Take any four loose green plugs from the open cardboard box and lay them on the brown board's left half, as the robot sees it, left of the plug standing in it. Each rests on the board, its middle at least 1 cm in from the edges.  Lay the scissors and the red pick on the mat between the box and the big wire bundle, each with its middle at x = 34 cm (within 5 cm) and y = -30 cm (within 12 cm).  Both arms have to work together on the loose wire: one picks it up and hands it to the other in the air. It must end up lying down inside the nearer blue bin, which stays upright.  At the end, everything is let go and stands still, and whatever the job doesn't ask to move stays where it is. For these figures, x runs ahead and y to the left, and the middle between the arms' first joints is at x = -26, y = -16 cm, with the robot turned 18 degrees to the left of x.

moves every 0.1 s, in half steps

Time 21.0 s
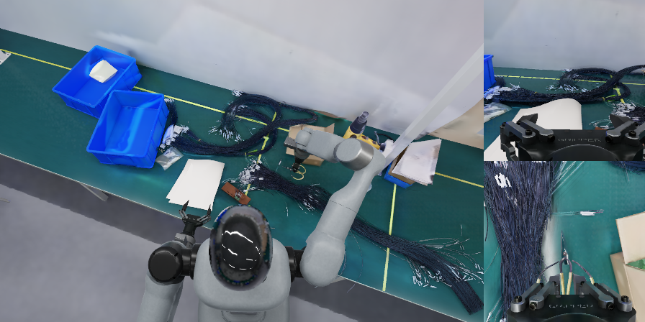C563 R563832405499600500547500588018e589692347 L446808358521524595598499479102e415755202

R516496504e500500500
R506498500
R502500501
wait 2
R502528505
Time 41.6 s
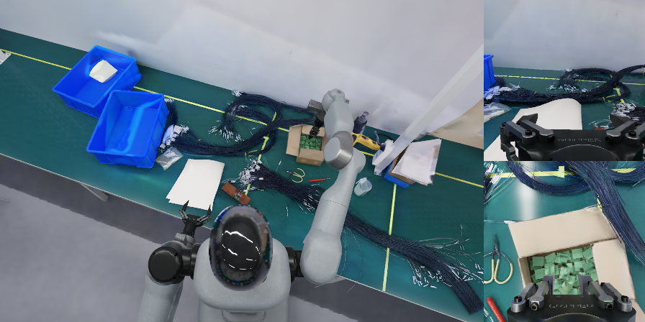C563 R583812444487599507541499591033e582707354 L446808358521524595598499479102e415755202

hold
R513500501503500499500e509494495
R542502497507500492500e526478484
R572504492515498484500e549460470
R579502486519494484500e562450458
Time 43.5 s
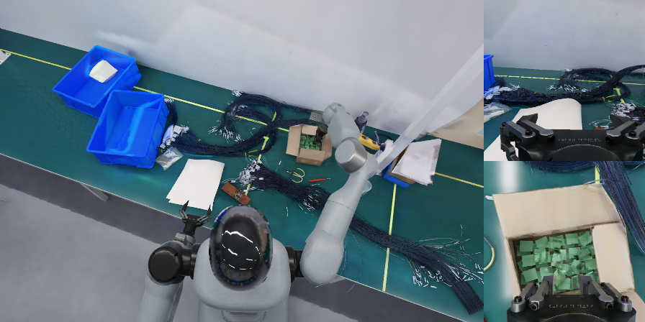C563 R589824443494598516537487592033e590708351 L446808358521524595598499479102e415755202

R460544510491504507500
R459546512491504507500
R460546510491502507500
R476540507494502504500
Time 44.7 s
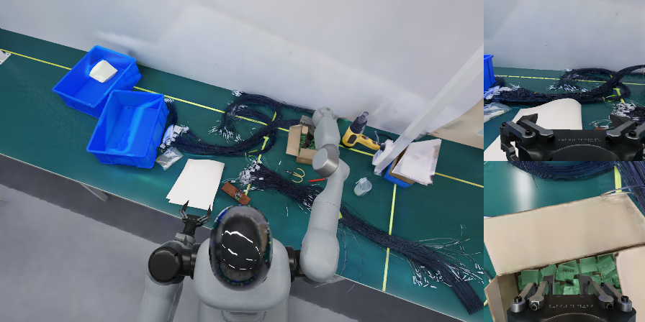C563 R579841445488599507541498591033e577732357 L446808358521524595598499479102e415755202

R493508501
R497510501e487526501
R496510500e485526500
R496504500e487520501
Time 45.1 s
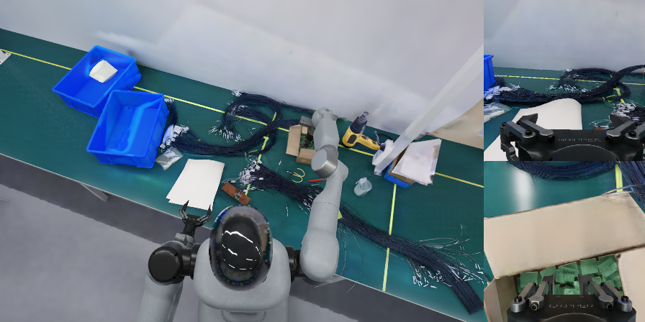C563 R579843445488599508541498591033e576733357 L446808358521524595598499479102e415755202

R496502500e489516500
Re491516501
Re491516501
Re491514501
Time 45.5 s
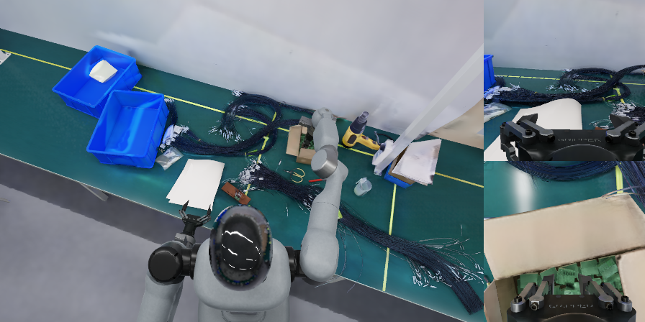C563 R578843445488599508541498591033e576734357 L446808358521524595598499479102e415755202

Re491514501
Re491514501
R500500500497500501479e491514501
R500500500497500501479e491514501
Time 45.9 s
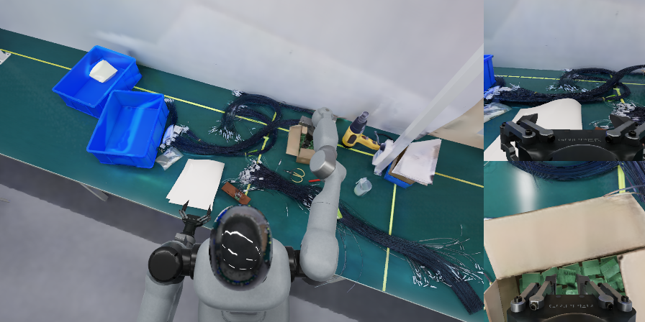C563 R578843445487599506541500591026e575735357 L446808358521524595598499479102e415755202

R500500504502500501486
R499500502500500500489
R499500497498500499489
R500500500500500500489e500498500
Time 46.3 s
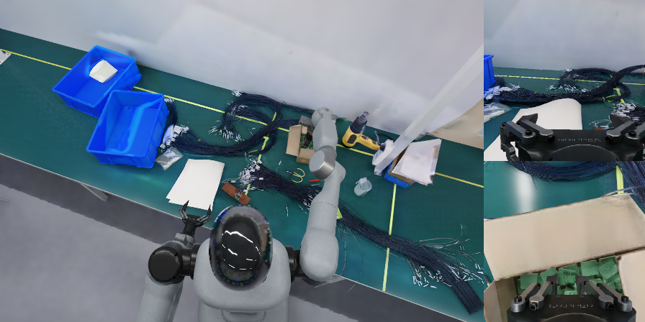C563 R578843445487599507541499591025e575735357 L446808358521524595598499479102e415755202

R501488498
R506476496
R512434496
R516402493
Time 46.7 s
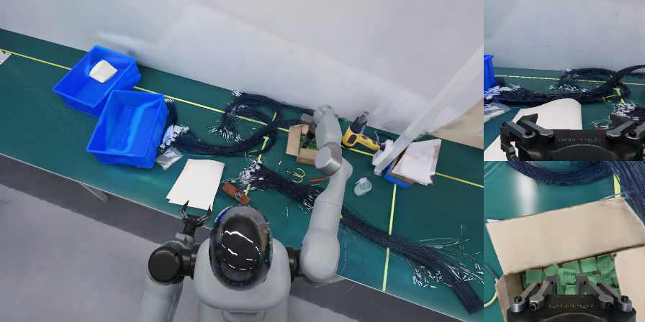C563 R579834444487599507541499591025e579726357 L446808358521524595598499479102e415755202

R517384496
R513388490
R509390488
R509388495
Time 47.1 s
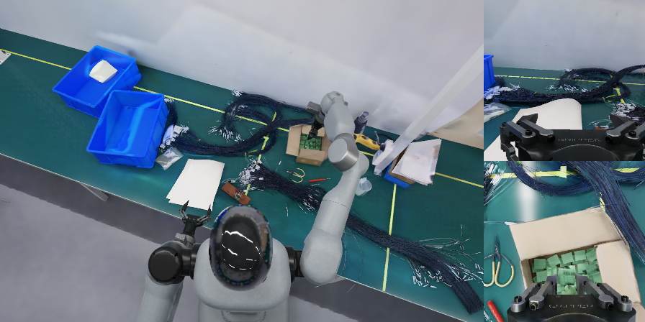C563 R581811443487599507541499591025e585709354 L446808358521524595598499479102e415755202

R505434498
R504480500
R503506493
R503504497
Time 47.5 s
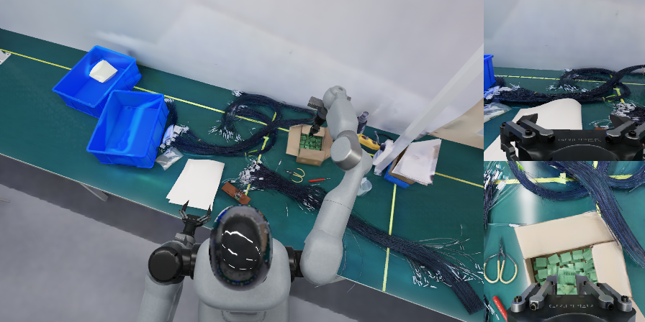C563 R581806443487599507541499591025e586704352 L446808358521524595598499479102e415755202

R503502497
R503502497
hold
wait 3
R490506498498496499490e497502501
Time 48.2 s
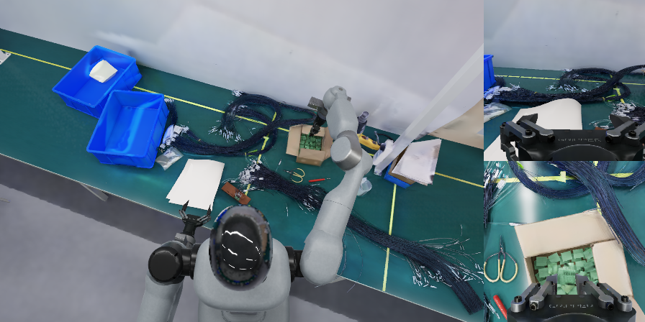C563 R582806443487599507541499591025e585705353 L446808358521524595598499479102e415755202

R462522487496484499490e491508507
R415544475494464500490e480514512
R373564458489448500490e472522517
R341578441489434500490e463530522
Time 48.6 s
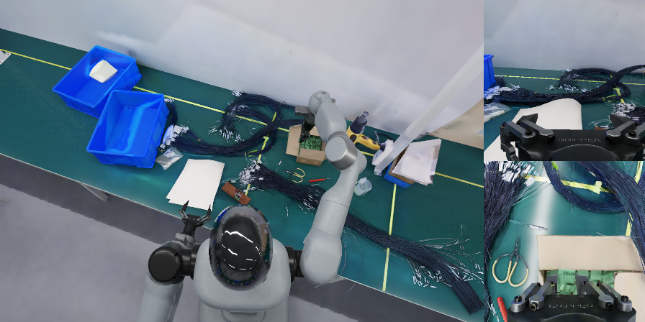C563 R566816437490599498514503599025e582708355 L446808358521524595598499479102e415755202

R315580424488422502490e459534522
R297576410490414504490e453540522
R284566399490408509490e449546521
R285552391493406512490e448546518
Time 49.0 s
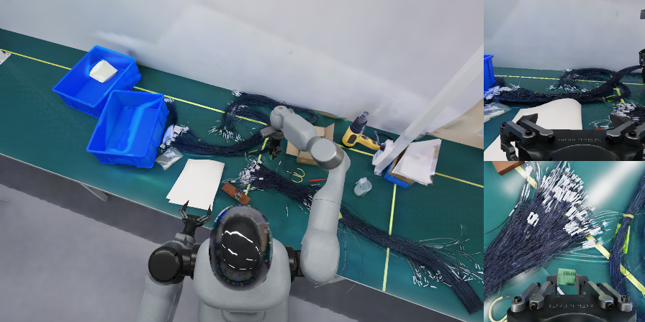C563 R528830419493599487452508587025e572716359 L446808358521524595598499479102e415755202

R291536387497406514490e449546514
R301520389502410516490e452544511
R316504394503416519490e456542508
R340492404504428517490e459538505
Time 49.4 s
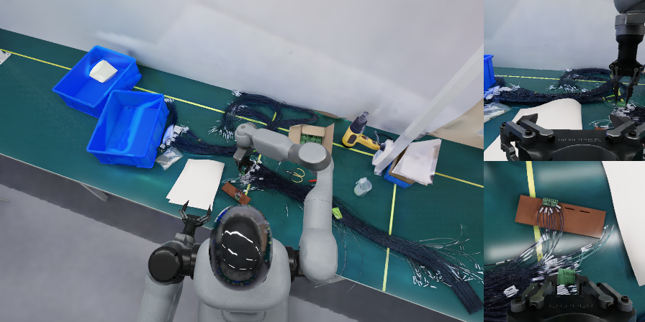C563 R491834399493599486409500542025e563724361 L446808358521524595598499479102e415755202

R368486420505442515490e464530503
R400486439506456513490e473522502
R439490463503474510490e485514500
R473494481500490504490e494506500
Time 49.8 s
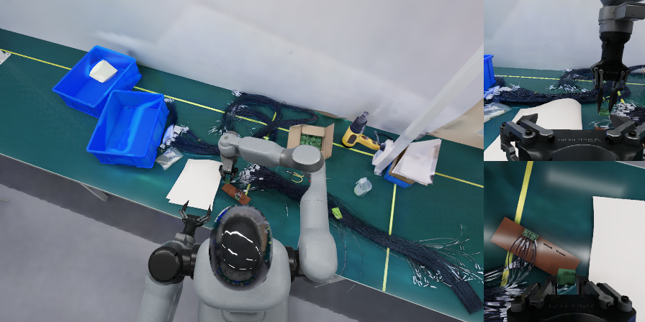C563 R475831389490599487402493516025e558728362 L446808358521524595598499479102e415755202

R491498494
R494500498
R494498498
R494498498
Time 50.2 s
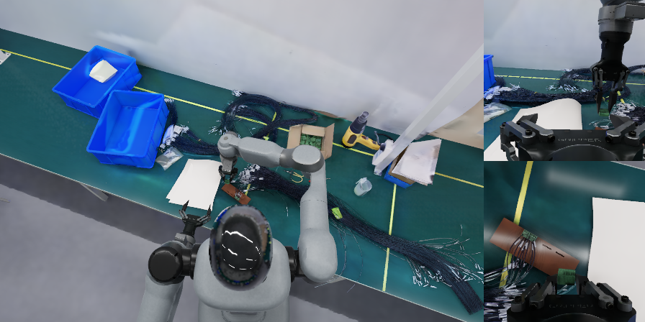C563 R474831389490599487402492516025e558729362 L446808358521524595598499479102e415755202

R496500499
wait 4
R496520488
R492536477
R496538473
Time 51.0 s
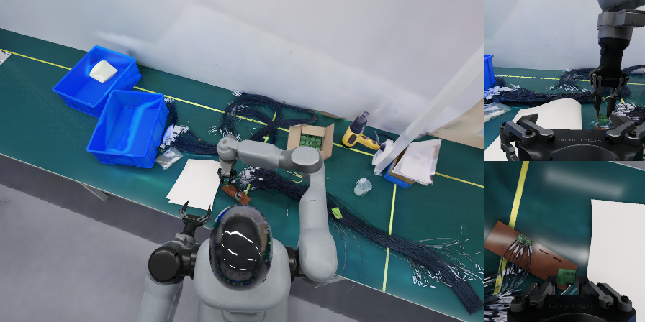C563 R473835386490599487402492516025e558731362 L446808358521524595598499479102e415755202

R500532483
R501530492
R502528494e501534496
R503522499e504534495
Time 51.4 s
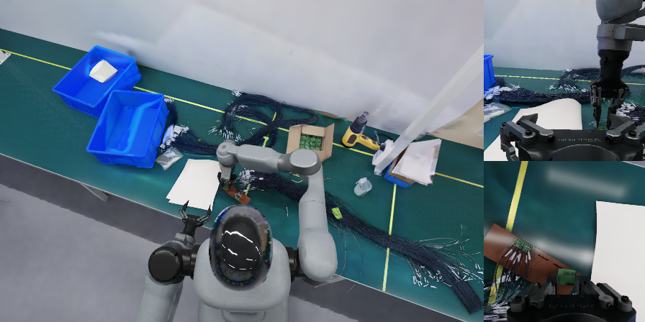C563 R472841384490599487401492515025e557735361 L446808358521524595598499479102e415755202

R501516498
R504514501
R504512501
R504510500
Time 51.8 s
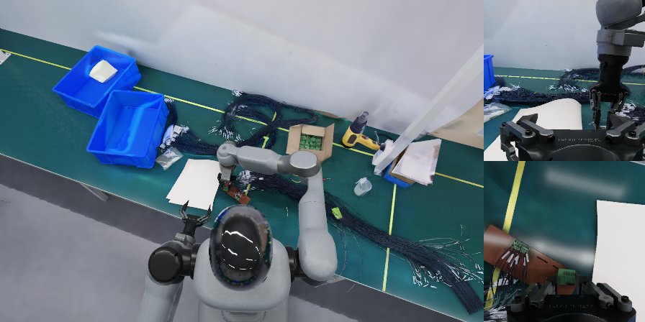C563 R472843384490599487402492516025e557738361 L446808358521524595598499479102e415755202

R504512500
R504514500e502522494
R504510501e504522495
R503504499
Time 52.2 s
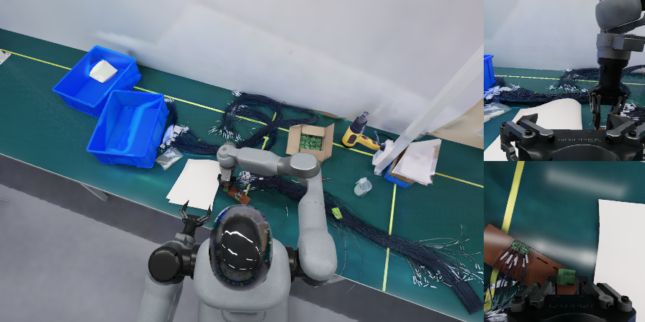C563 R472845384490599487402492516025e557741360 L446808358521524595598499479102e415755202

R504502501
R506502502
R506502502
R506502502
R506502502
R504500501
R504500501
hold
R502500501500500500514
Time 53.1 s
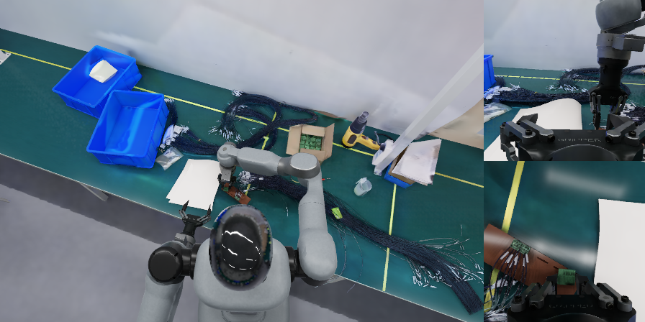C563 R472845384490599487402492516026e558741360 L446808358521524595598499479102e415755202

R502500501500500500507
hold
hold
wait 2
R498470499
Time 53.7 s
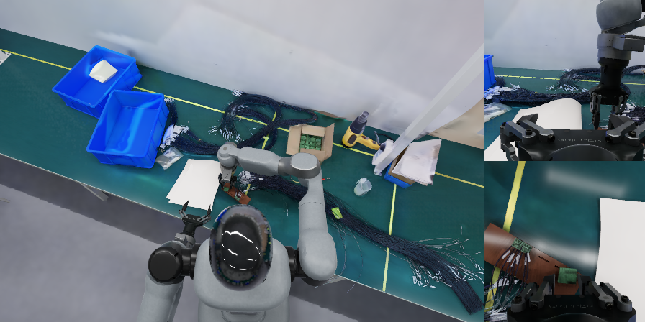C563 R473844384490599487402492516031e558740360 L446808358521524595598499479102e415755202

R498440499
R497422503
R497422503
R496454500
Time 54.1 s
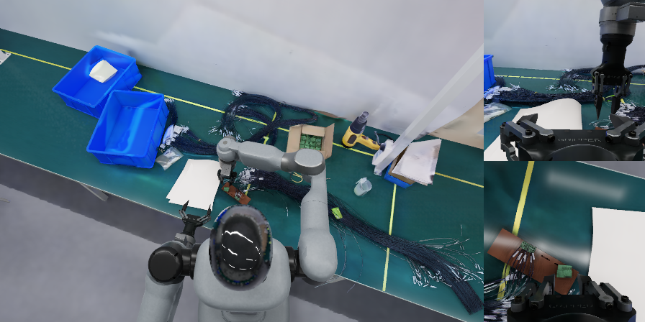C563 R473831384490599487402492516031e560734361 L446808358521524595598499479102e415755202

R495484502
hold
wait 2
R502500505e502498501
R506504522506500502500e504496500
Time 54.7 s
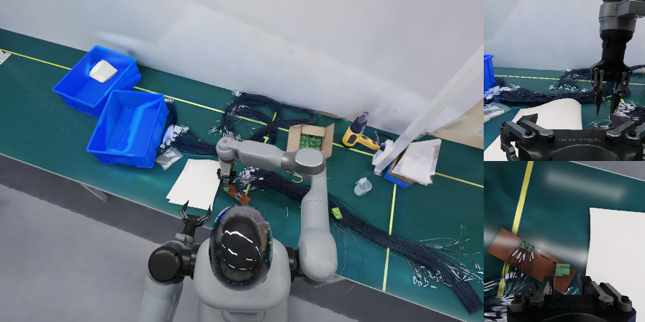C563 R473831385490599488402491515031e561733361 L446808358521524595598499479102e415755202

R516508552514500501500e511490500
R528510576519502501500e517484500
R537508596525502503500e522478500
R553506616529500503500e529474498
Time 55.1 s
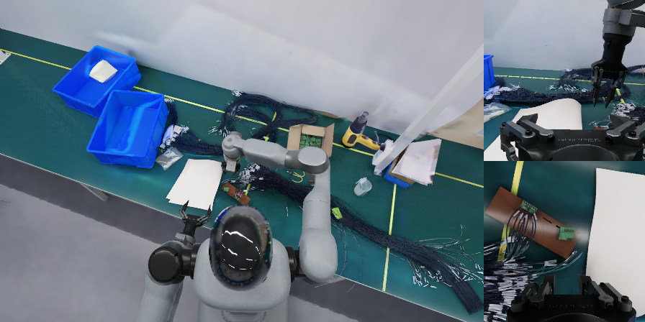C563 R478833402487599503402487514031e564730361 L446808358521524595598499479102e415755202

R564500627533498503500e531470497
R573492635536494501500e535468494
R585484637535490499500e535464493
R595476635535488499500e538462491
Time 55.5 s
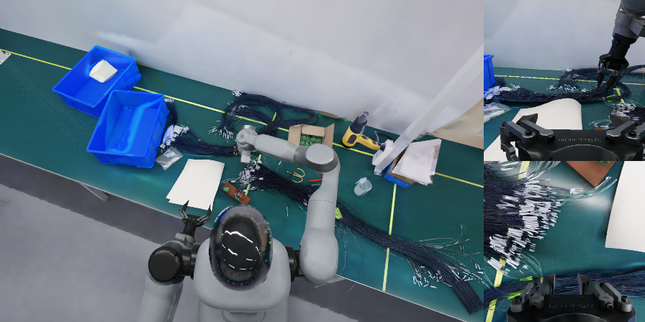C563 R492831429484595528402483503031e571724360 L446808358521524595598499479102e415755202

R605468630536486497500e541460488
R615464617530482495500e542460487
R621462602527480491500e541458484
R629458586523478490500e542458482
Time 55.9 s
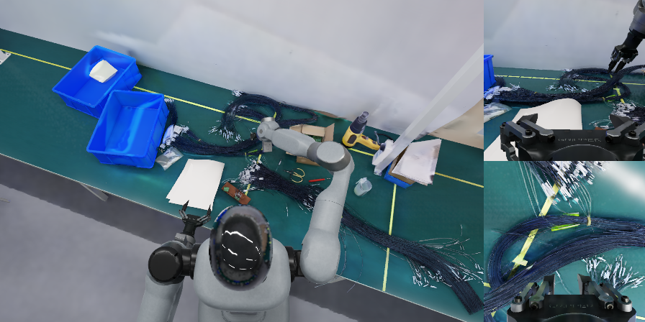C563 R514823452481587545402487484031e579715357 L446808358521524595598499479102e415755202

R634462564518476488500e543460478
R640464549512478485500e541462478
R643470529507478483500e539462477
R646472513502480484500e538464474
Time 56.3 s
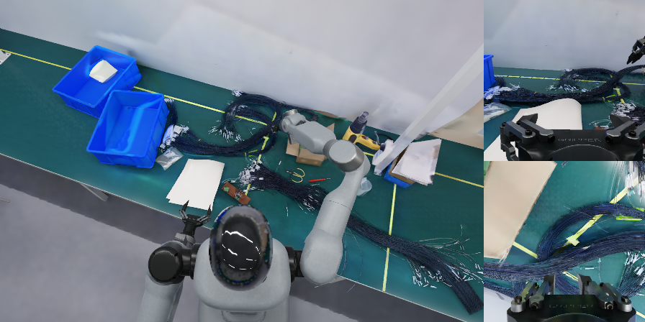C563 R541817460481586548406499465031e588708352 L446808358521524595598499479102e415755202

R646478496496482483500e538466474
R645482482492484482500e534470473
R640482472491488484500e532472474
R633484464488492487500e530474473
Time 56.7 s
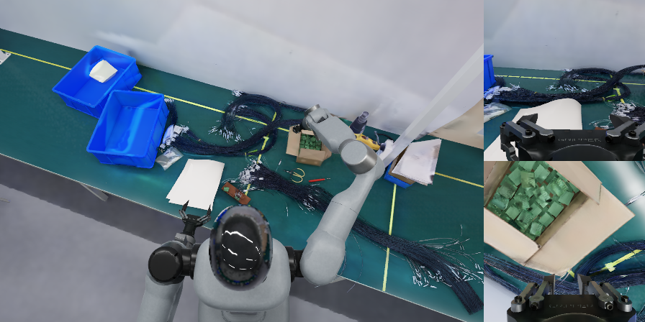C563 R569814455486590540412507453031e595702347 L446808358521524595598499479102e415755202

R624488459486494486500e527478476
R609488459487496489500e523482479
R592488459488496491500e521484480
R576490466490498494500e515486484
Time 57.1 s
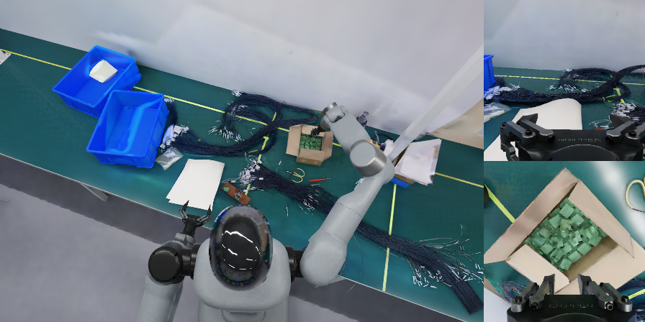C563 R590813446491595531414509449031e599698343 L446808358521524595598499479102e415755202

R555492475493500495500e511490489
R534494485e507494492
R512496492e503498497
hold
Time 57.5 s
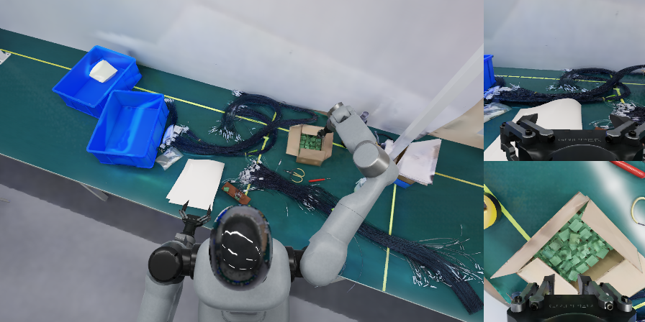C563 R596812443493595529414510449031e601697341 L446808358521524595598499479102e415755202

hold
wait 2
R498530506501496498500
R496560509501492496500
R497570507502492494500
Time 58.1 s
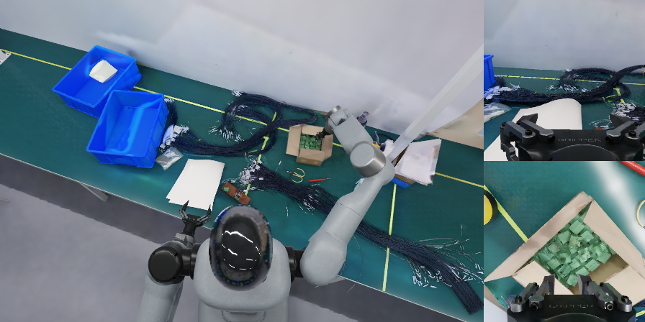C563 R595817444493595530416511447031e600700343 L446808358521524595598499479102e415755202

R497566512504492495500
R494566515504490495500e477538525
R493564512504490495500e475538525
R499554513501494496500
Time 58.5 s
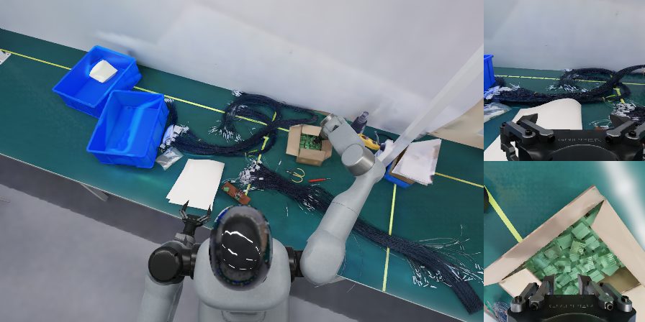C563 R594832447494594532421515441031e596709348 L446808358521524595598499479102e415755202

R502544512501498498500
R499534513503498499500
R497526512
R496520509501498498500
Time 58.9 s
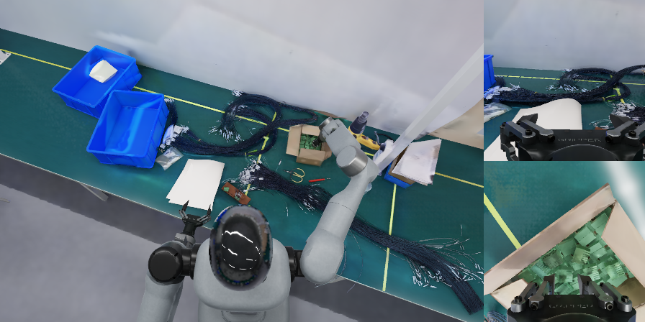C563 R595839448495594533422516440031e594715350 L446808358521524595598499479102e415755202

R494516509
R494512509
R497512507502498501500
R495508507
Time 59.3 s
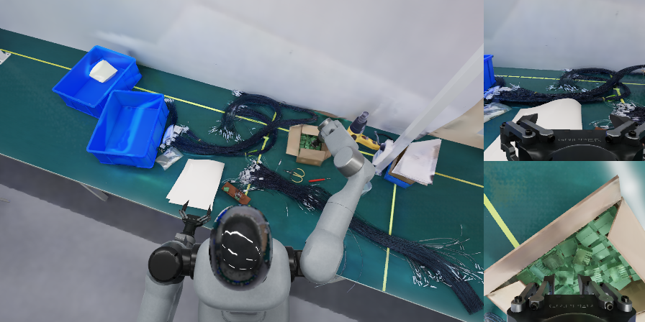C563 R594841449495594533422517439031e593717351 L446808358521524595598499479102e415755202

R496510505
R495508507
R495508507
R496504505
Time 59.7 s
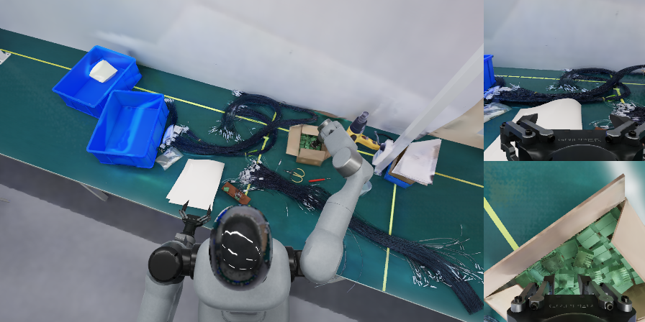C563 R595843450495594533422517439031e592719351 L446808358521524595598499479102e415755202

R494500504
R495500502
R495500502
R495500502
R495500502
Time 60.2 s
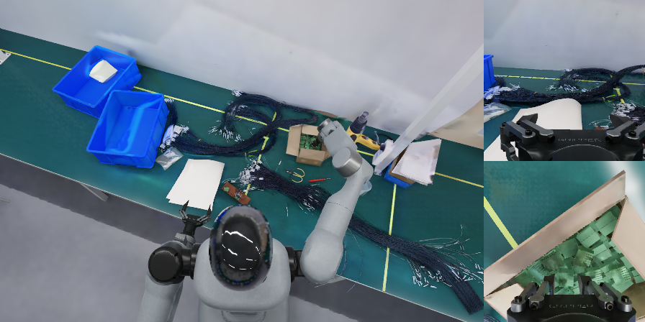C563 R594843450494594533422517439031e592719351 L446808358521524595598499479102e415755202

hold
hold
hold
hold
R502500501501500498478
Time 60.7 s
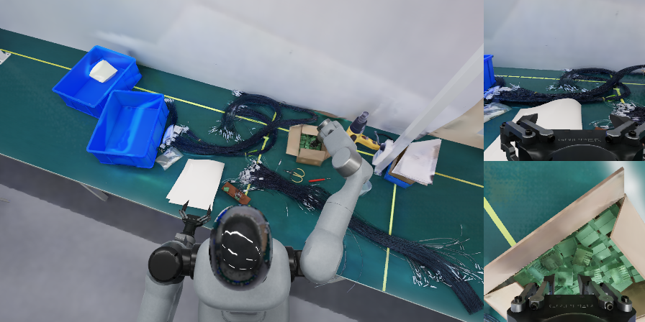C563 R594843450494594534422517439028e592719351 L446808358521524595598499479102e415755202

R502500501501500498478
R498500499500500500485
R498500499500500500490
R498500499500500500490
R500500500500500500490
R501488496
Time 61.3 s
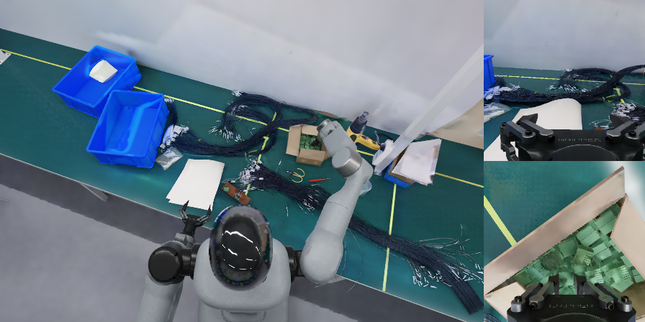C563 R594843450495594534423517439020e592718351 L446808358521524595598499479102e415755202

R501478492
R507446481
R512424470
R512410470
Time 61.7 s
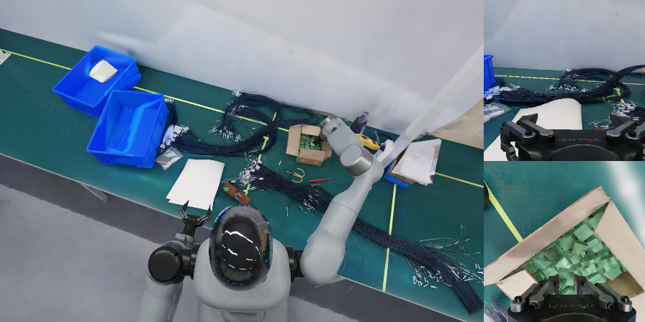C563 R594831446495594534422517439020e596707347 L446808358521524595598499479102e415755202

R507414466
R508414464
R510414465
R506450479
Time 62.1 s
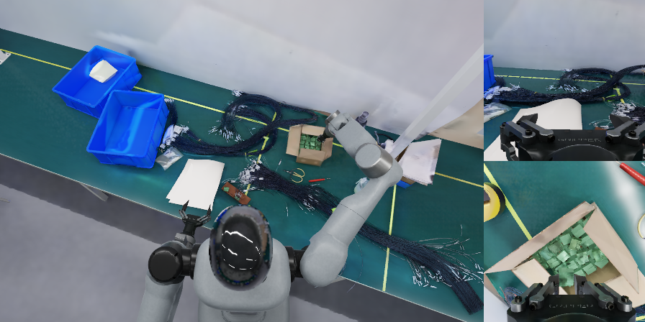C563 R595815441495594534422518439020e602694339 L446808358521524595598499479102e415755202

R501486492
R503506493
R506504496
R506504496
R506504496
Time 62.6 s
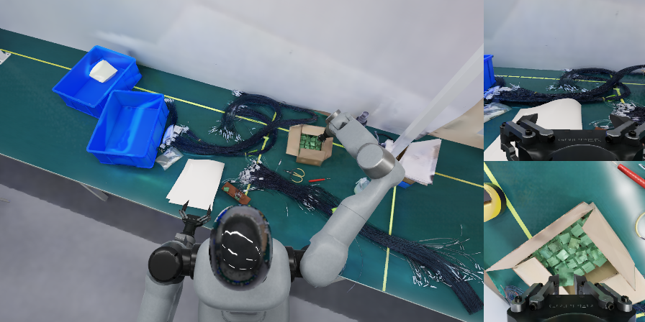C563 R595813440495594534423518439020e602693338 L446808358521524595598499479102e415755202

R503504497
hold
hold
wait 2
R494500504e497500501
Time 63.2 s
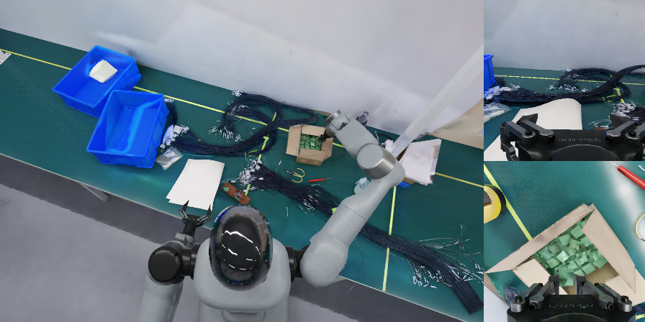C563 R596814440495594534422517439020e602693339 L446808358521524595598499479102e415755202

R478502513504498501490e495504507
R452502528509498504490e489506511
R424504539513498505490e485510516
R399508544516496509490e480514522
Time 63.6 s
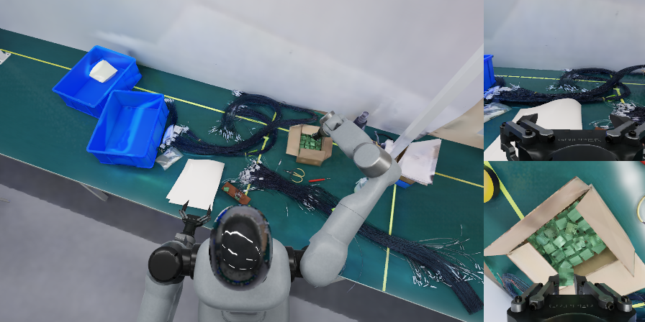C563 R586814446492591541422520440020e600695341 L446808358521524595598499479102e415755202

R378508548519496512490e475518525
R366508546519500512490e472522528
R350508541520502514490e468526531
R337506536521504517490e466530532
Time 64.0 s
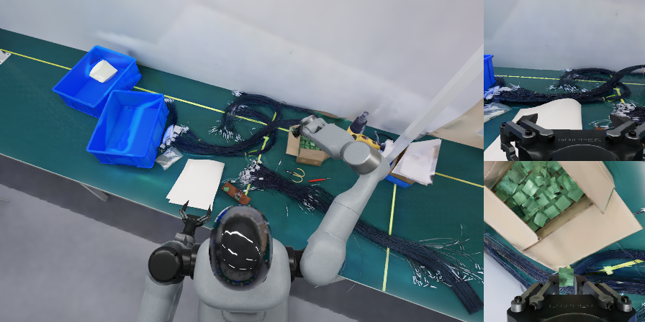C563 R560816456486583555419522445020e594699346 L446808358521524595598499479102e415755202

R335508525519510518490e461534532
R332508511515514521490e459536533
R336510495511516522490e457540532
R345514477507520520490e456542530
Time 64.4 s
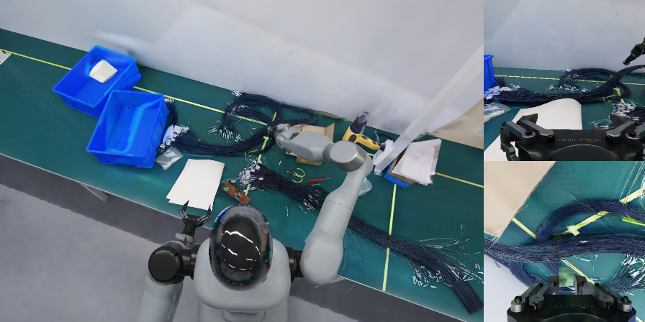C563 R529817458483574566410516459020e586707353 L446808358521524595598499479102e415755202

R354516461503524520490e455544527
R363522439497526518490e453546526
R378528423491530516490e453548522
R388532404486530514490e453550520
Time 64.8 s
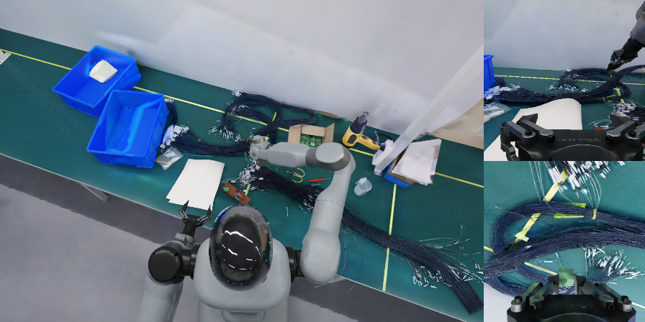C563 R505822446490574567402504481020e577716358 L446808358521524595598499479102e415755202

R402534390482528512490e455548516
R413534377477528508490e456546513
R426532367474526505490e455544510
R433526361473522504490e458542507
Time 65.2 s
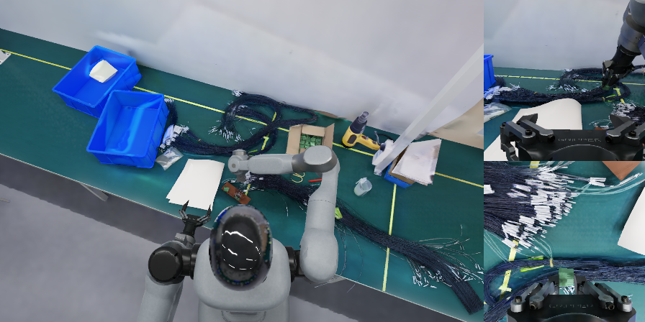C563 R491829421501584555400499503020e568726360 L446808358521524595598499479102e415755202

R446520360472520500490e462540504
R454512366471516497490e464536503
R460506374473512498490e467532502
R469500393477510497490e474526500
